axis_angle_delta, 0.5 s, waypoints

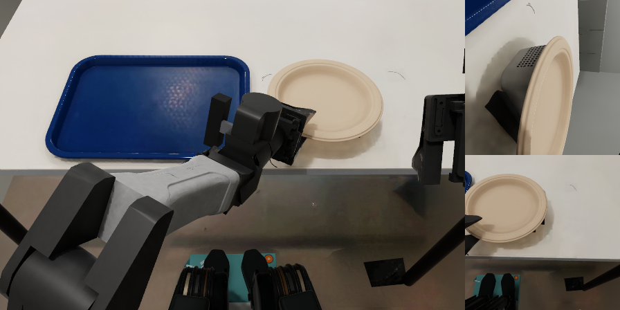R 342 -250 214, 75 -1 -66, 1 -100 2, 73. L 514 -108 90, 81 -44 -40, 34 -20 92, 52. Camera 60 24 625, 59 0 -81, -1 -100 -1

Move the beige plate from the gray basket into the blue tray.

right position: 0.0 0.0 0.0
left position: 1.3 -0.6 -2.4; rotation: 0.27 0.93 0.24 2.8; gripper: 5.1
